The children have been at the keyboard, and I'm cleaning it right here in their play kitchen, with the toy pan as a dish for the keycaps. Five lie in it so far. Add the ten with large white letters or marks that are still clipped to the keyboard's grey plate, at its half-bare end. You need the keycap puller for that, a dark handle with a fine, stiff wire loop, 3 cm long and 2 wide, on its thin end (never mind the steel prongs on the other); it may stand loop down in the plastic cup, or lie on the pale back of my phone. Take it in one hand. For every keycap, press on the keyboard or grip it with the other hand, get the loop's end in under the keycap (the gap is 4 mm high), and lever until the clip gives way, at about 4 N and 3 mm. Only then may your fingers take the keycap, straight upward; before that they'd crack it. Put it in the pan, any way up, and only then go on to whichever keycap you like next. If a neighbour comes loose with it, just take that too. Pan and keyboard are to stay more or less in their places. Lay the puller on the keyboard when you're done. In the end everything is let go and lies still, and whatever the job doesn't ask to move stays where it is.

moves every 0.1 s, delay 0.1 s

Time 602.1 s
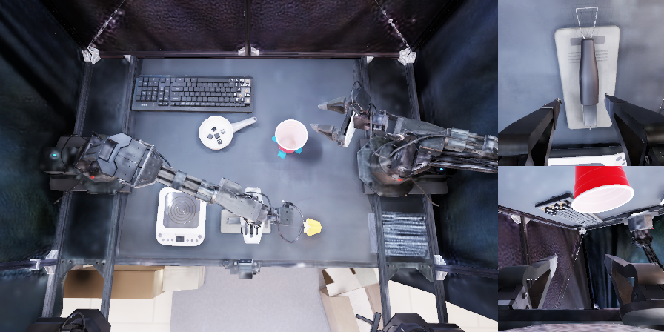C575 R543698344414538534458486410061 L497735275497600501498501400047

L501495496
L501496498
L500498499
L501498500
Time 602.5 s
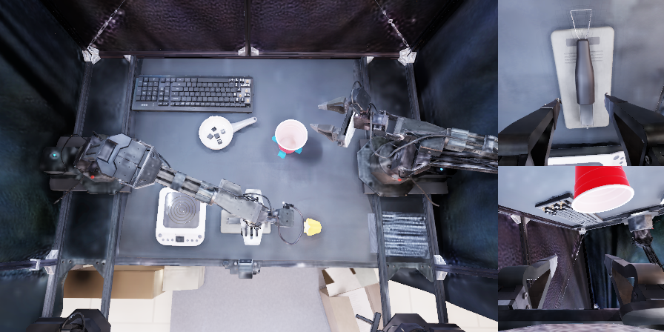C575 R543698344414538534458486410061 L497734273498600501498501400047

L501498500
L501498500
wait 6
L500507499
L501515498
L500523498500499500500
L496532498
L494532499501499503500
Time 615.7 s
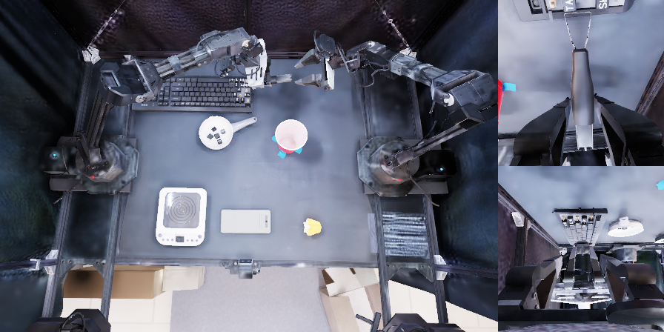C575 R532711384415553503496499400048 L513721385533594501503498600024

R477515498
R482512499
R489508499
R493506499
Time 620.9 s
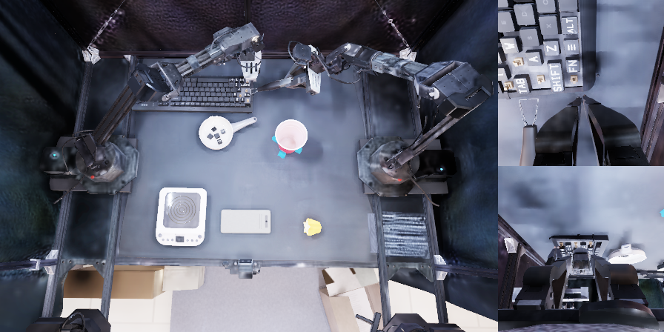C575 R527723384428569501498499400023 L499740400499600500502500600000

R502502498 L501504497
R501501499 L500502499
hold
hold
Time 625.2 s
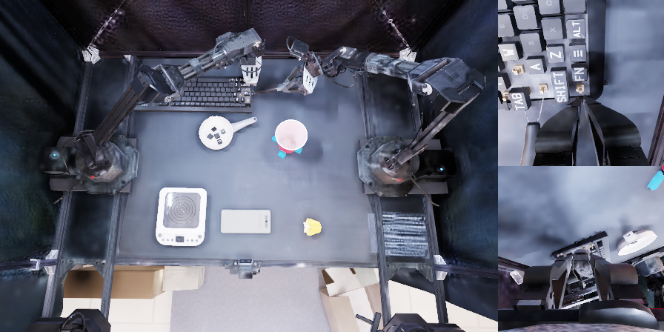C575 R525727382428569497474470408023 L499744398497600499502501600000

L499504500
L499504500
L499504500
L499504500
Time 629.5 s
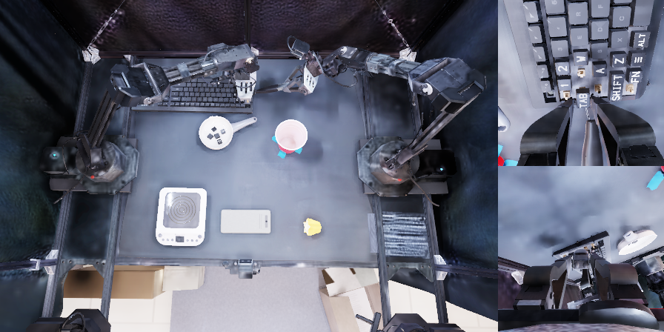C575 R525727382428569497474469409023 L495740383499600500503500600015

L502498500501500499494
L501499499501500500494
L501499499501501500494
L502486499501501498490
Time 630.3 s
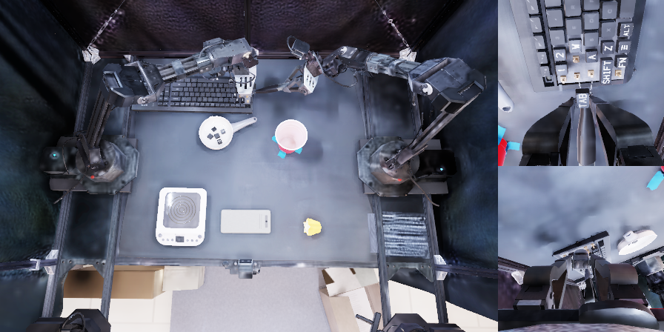C575 R525727382428569497474469409023 L496733384504600503502497600014

L499502498
L499502498
L499502498
L499502498
L499502498
L499502499
hold
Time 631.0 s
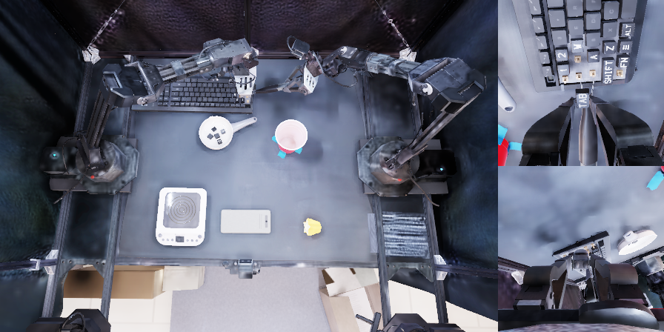C575 R525727382428569497474469409023 L496733383503600503502497600014

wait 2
L494495489499500501490
L488490478
L481487463499501501490
L477488454
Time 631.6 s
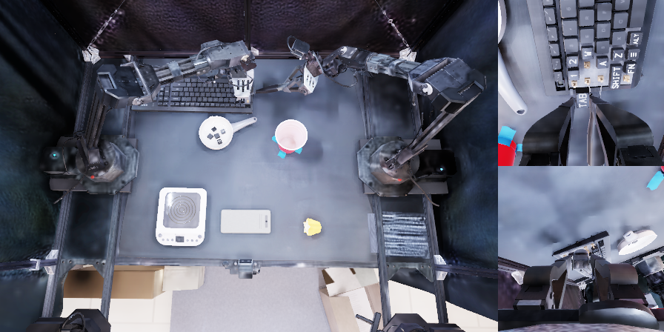C575 R525727382428569497474469409023 L492731379501600502502498600014

L473494449499501501490
L472498447499500502490
L471507448
L472514449
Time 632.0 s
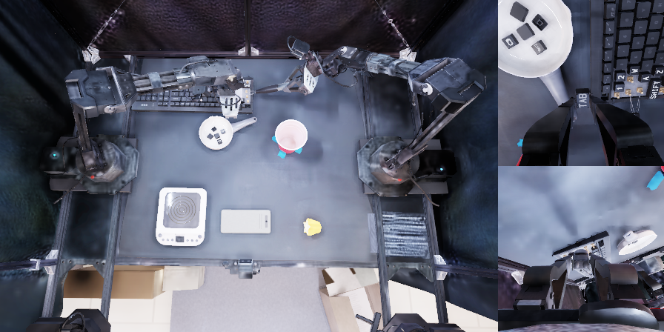C575 R525727382428569497474469409023 L483728361500600501502499600014

L477525458
L481533467
L488534482
L493531490
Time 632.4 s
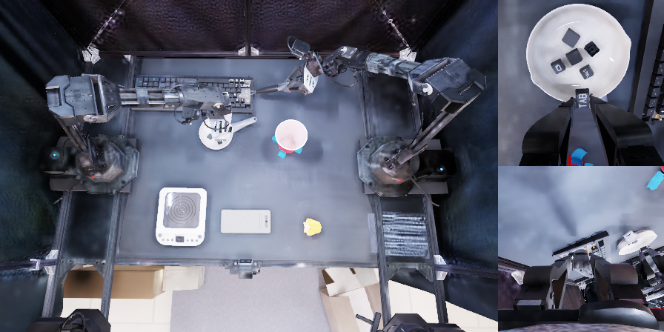C575 R525727382428569497474469409023 L476737346500600501503499600014

L496523496
L497521498
L496517499499500503490
L496514499499500503490
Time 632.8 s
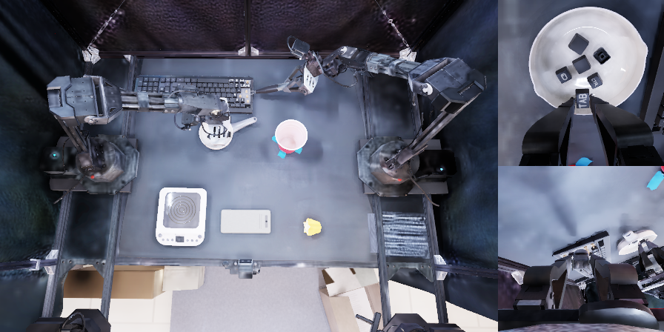C575 R525727382428569497474469409023 L476740346502600502502498600014

L496512499499500503490
L497512499499500503490
L497512499499500503490
L497511499499500503490
L498508499
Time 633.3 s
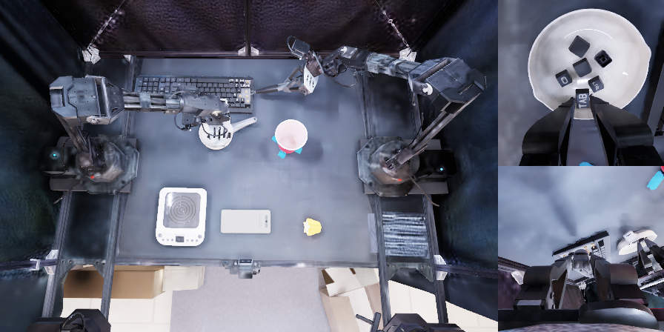C575 R525727382428569497474469409023 L475742345500600501502499600014

L499505500
L499502500
hold
hold
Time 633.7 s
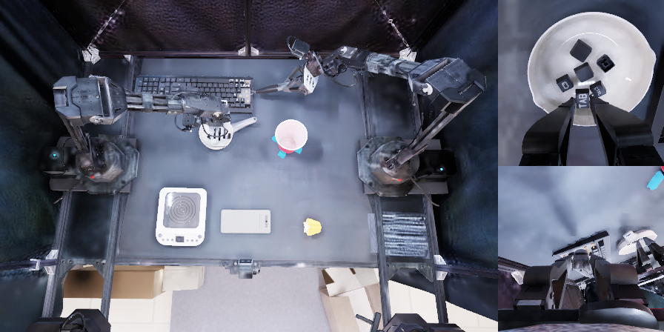C575 R525727382428569497474469409023 L475743345499600501502499600014

hold
R501501501505495500490 L500500500500500500514
R502501502511490500490 L500500501500500500508
R503502503515487500490 L500500501500500500505
R503502504515487500490
R504501505515487500490 L502488503
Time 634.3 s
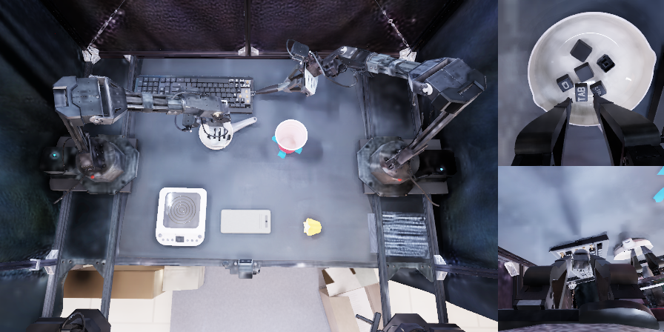C575 R525727382428569498486482403023 L475743345499600501502499600022

R505501506516487500490 L503476506
R505499506510491501490 L511466522
R505498505504496502490 L519459538
R505496503500498504490 L525466553500499497478
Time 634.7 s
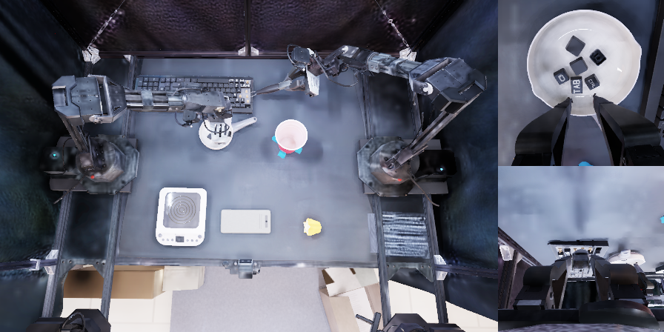C575 R526727384428569498500498400023 L476737348497600500504500600022

R505495504500498504490 L527479560500499499478
R503491503501499504490 L528489562500499499490
R501489502502500503490 L528494563
R497488496501502502490 L529498563
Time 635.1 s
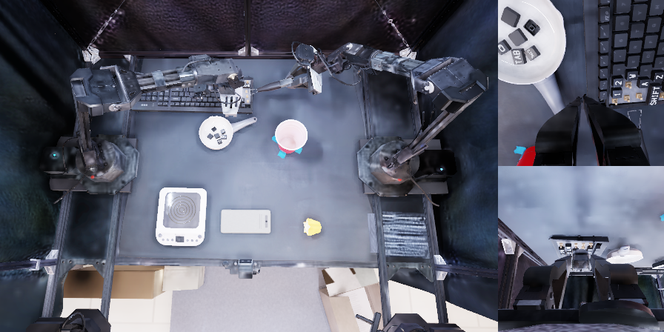C575 R527723385424565498502500400023 L486731371498600499504501600000

R495491489499503500490 L529501563
R491496484498504499490 L527505560
R489500479498503499490 L525509556
R491508483 L519512542
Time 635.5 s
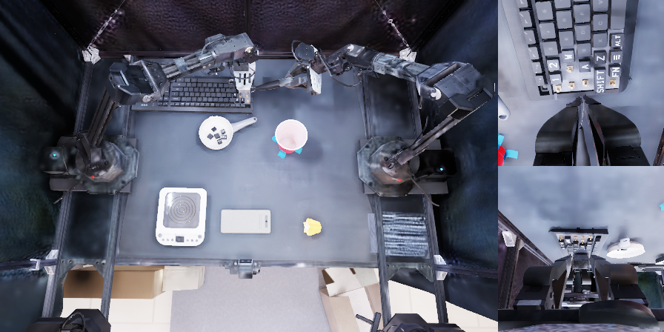C575 R526721382424565501498499400023 L495735389498600499504501600000

R493512489 L514516529
R497513494 L509511515
R499515496 L505506508
R500512497 L503500505
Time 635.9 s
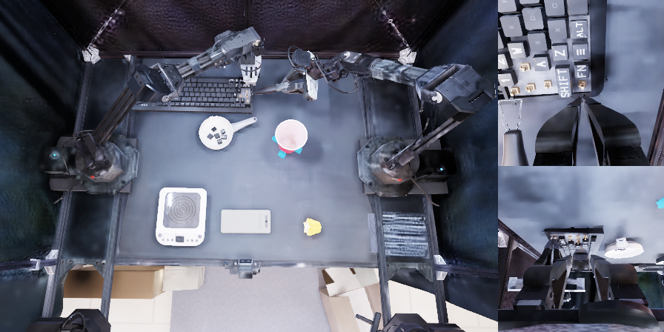C575 R523723379424565502496500400023 L498743397497600498503502600000

R500510497 L503497504
R500508497 L502494504
R500507497 L501494503
R500507497 L500494503
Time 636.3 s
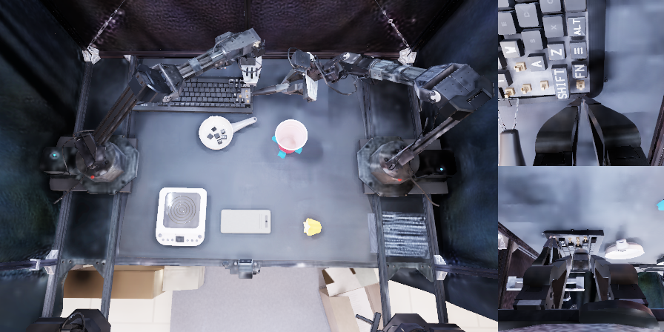C575 R523723379424565502496499400023 L499743397498600499503501600000

R500505498 L500494503
R500504498 L500494503
R500502499 L500494503
L501494502
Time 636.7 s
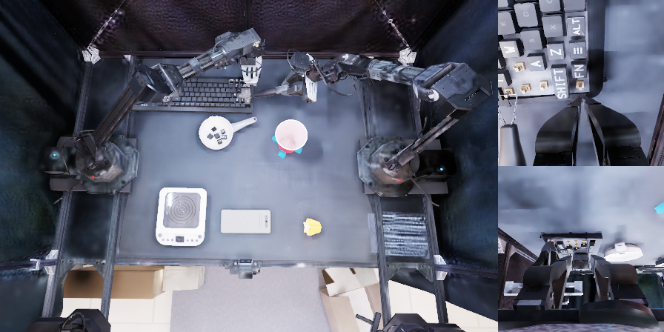C575 R523725378424565501497498400023 L499743398498600499503501600000

L501495502
L501495501
L501495501
L501495501
L501495501
L501495501
L502495500
L501497500
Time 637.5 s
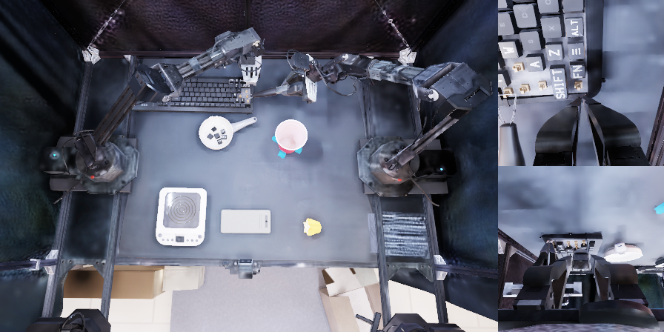C575 R523725378424566501497498400023 L499743398499600499503501600000

hold
hold
hold
hold
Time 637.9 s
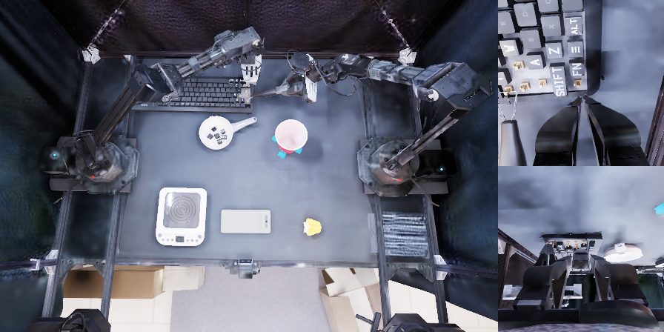C575 R523725378424566501497498400023 L499742398499600500503500600000

hold
R500499499 L499504500
R499499497500500499490 L499507499499500502500
R499503497 L497511498
R499506499500499499490 L497514498499500503500
R499508500 L496517498498500503500
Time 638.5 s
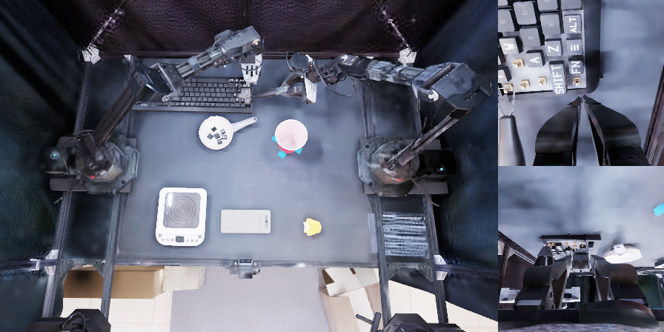C575 R523726378425566501497498400023 L500741398500600500503500600000

R500509501 L496516497498500503500
R499507502 L496516497498500503500
R499506502500500499490 L496516497498500503500
R500504501 L496516497498500503500
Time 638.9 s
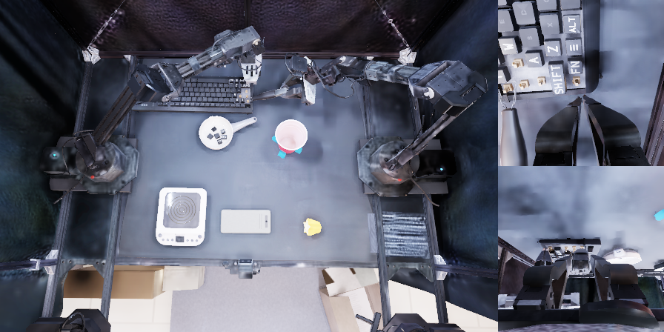C575 R523728378425567500498498400023 L500741398499600500503500600000

R499502501 L496516497498500503500
L497513498
L498509498
L499504499
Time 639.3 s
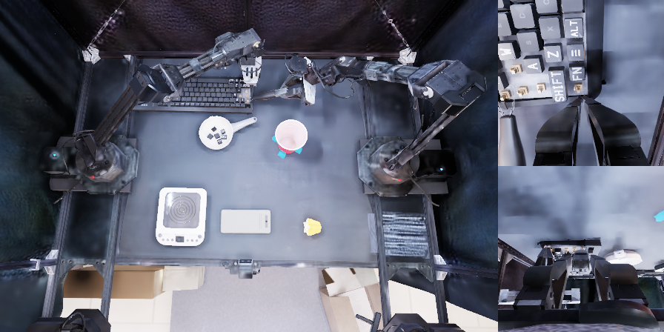C575 R523729378426567500498498400023 L499744398498600499503501600000

L499504499
L499504499
L498505499
L498505499
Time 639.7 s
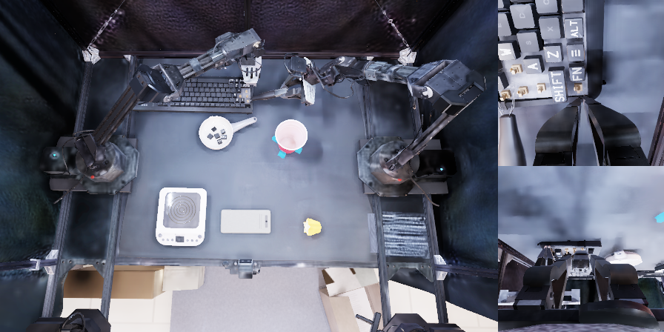C575 R523729378426567500498498400023 L499744398498600499503501600000

L499504499
L499504499
L499504499
L499504499
L499504499
R501501501501499500490 L499504499
R502503501 L499504499
R502503501 L499504499
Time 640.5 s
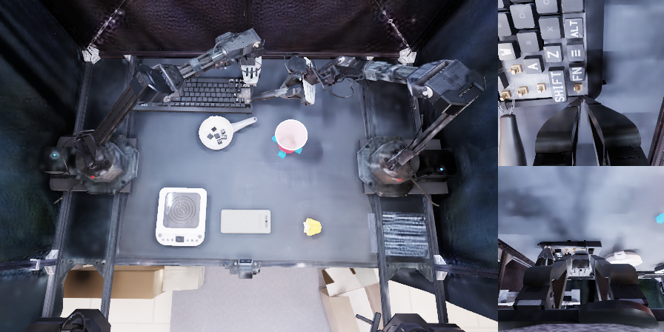C575 R523729378426567500498498400023 L499744398498600499503501600000

R502502501 L499504499
R501502500 L499504499
L499504499
L499504499
L499504499
L499504499
L499504499
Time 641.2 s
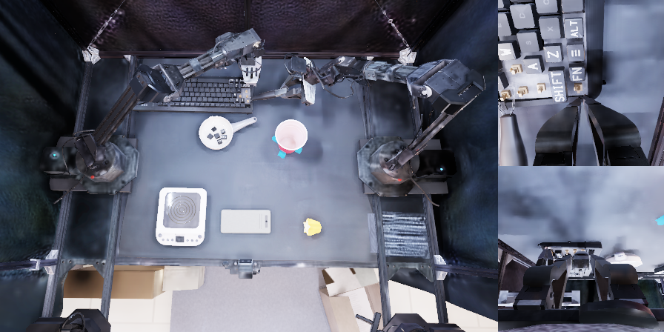C575 R523730378426567500499499400023 L499744398498600499503501600000

L499504499
L499504499
L499504499
L499504499
L499504499
R501502500 L499504499
R502504501500499499490 L499504499
R502503501 L499504499
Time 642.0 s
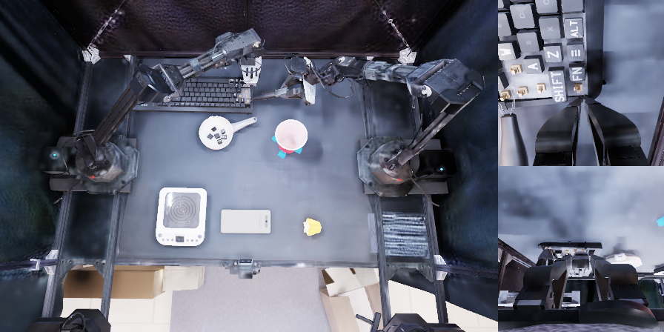C575 R523730379426567500499499400023 L499744398498600499503501600000

R502503500 L499504499
L499504499
L499504499
L499504499
L499504499
L499504499
L499504499
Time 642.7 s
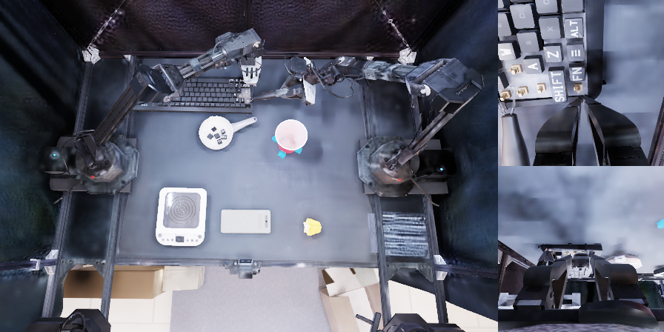C575 R524731379426568500500499400023 L499744398498600499503501600000

L499504499
L499504499
L499504499
L499504499
L499504499
R501499501 L499504499
R502499501501499501490 L499504499
R502499502501500501490 L499504499
R502499503 L499504499
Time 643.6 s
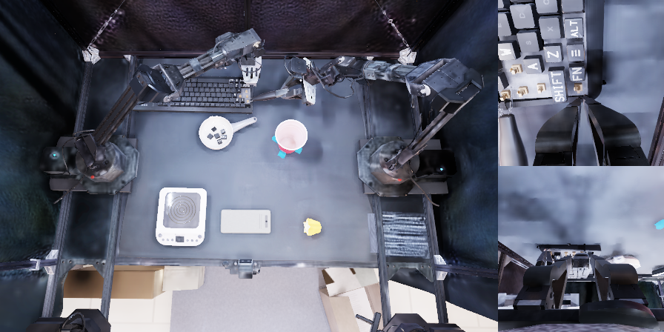C575 R524731378427568499501499400023 L499744398498600499503501600000

R501501503500502500490 L499504499
R501501503 L499504499
R500501502500502499490 L499504499
R500502501 L499504499
R501502502 L499504499
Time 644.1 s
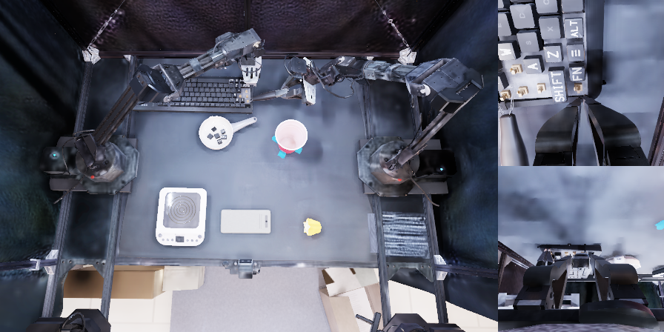C575 R524731378427568499500499400023 L499744398498600499503501600000

L499504499
L499504499
L499504499
L499504499
L499504499
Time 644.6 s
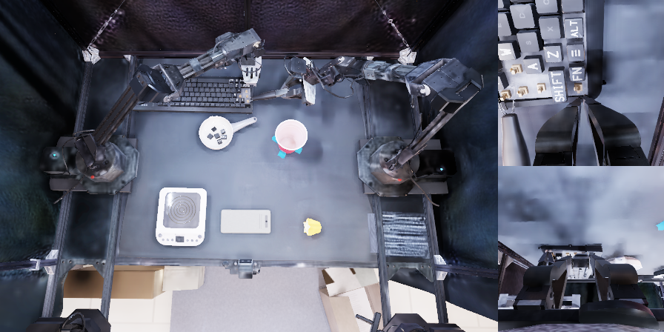C575 R524731379427569500500500400023 L499744398498600499503501600000

L499504499
L499504499
L499504499
L499504499
L499504499
L499504499
L499504499
R500500500500501499490 L499504499
L499504499
R498500500500502499490 L499504499
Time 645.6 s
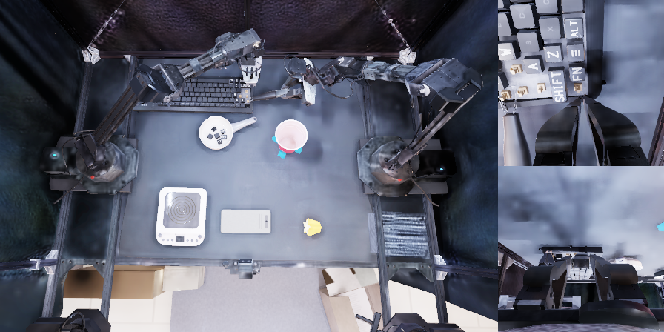C575 R524732379428569500499499400023 L499744398498600499503501600000

R496499499 L499504499
R496500499 L499504499
R497500500 L499504499
R498499498495506500490 L499504499
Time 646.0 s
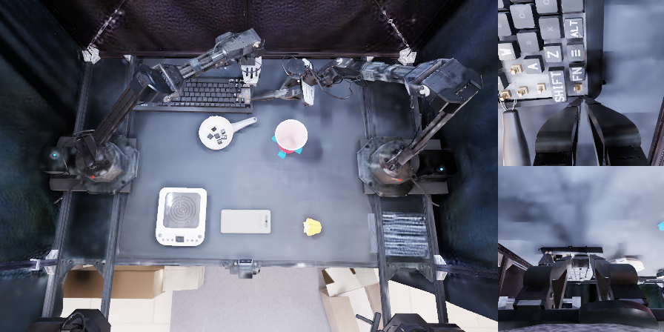C575 R523732378428569501498499400023 L499744398498600499503501600000

R499499496488510500490 L499504499
R500498496485512500490 L499504499
R500498496483513501490 L499504499
R499498496483513501490 L499504499
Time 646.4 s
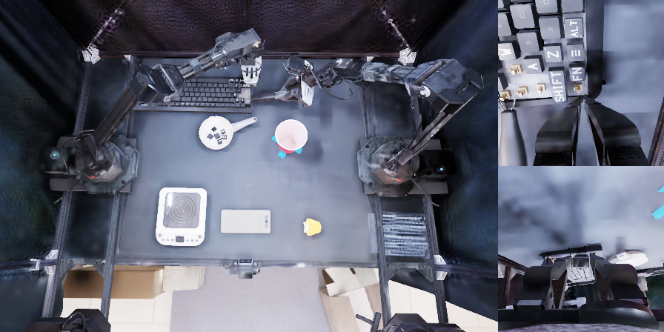C575 R523732377428569499487486402023 L499744398498600499503501600000

R498497496483513501490 L499504499
R498498498489509501490 L499504499
R499499500495504500490 L499504499
L499504499
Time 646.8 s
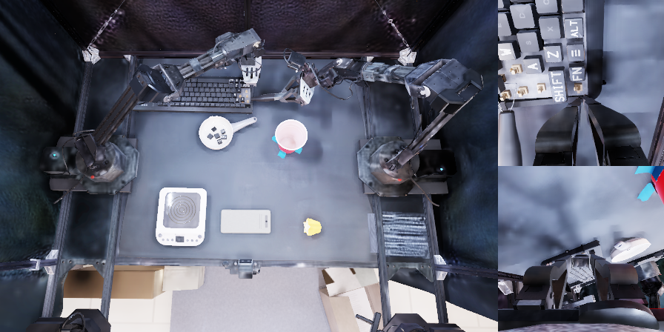C575 R523731375427568497475469408023 L499744398498600499503501600000

L499504499
R500499502 L499504499
R500499502 L499504499
R499499502 L499504499
